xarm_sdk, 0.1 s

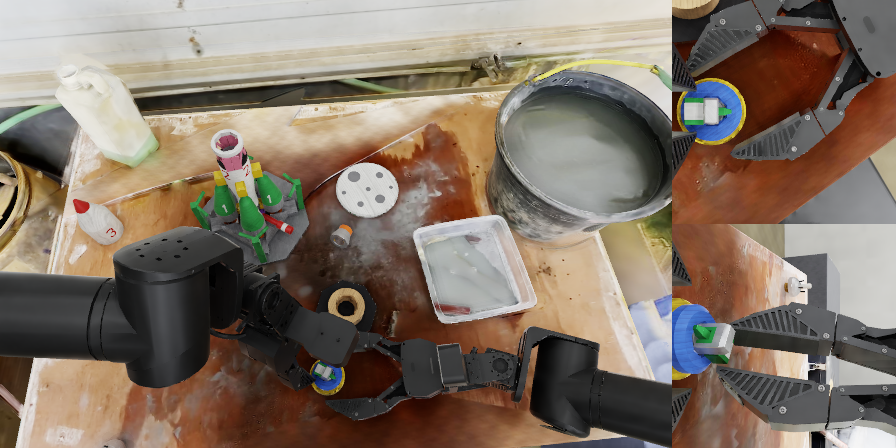R 242 -1 30, 2 96 -27, 100 -2 0, 70. L 257 25 72, -14 -24 -96, -85 52 0, 29. Camera 155 -5 761, 44 -3 -90, -7 -100 0
right.set_servo_cartesian([242.1, -0.8, 30.3, 179.1, -74.5, 89.5])
right.set_gripper_position(555)
left.set_servo_cartesian([256.9, 24.9, 72.1, -179.7, -16.0, -121.4])
left.set_gripper_position(226)

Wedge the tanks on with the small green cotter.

right.set_servo_cartesian([244.3, -19.7, 49.4, 178.1, -74.5, 90.3])
right.set_gripper_position(563)
left.set_servo_cartesian([260.3, 29.8, 91.2, -179.7, -16.0, -120.9])
left.set_gripper_position(280)
